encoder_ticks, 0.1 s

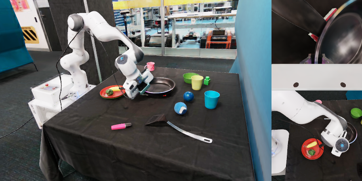R joints 0 19 -10 -118 48 138 29, 606 -65 45, 23 40 -89, 43 78 46, 4. Camera 1009 -917 558, -42 78 -47, 90 44 -9
2042,2267,1929,706,2590,3613,2376,4

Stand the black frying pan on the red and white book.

2041,2267,1929,706,2591,3616,2378,36
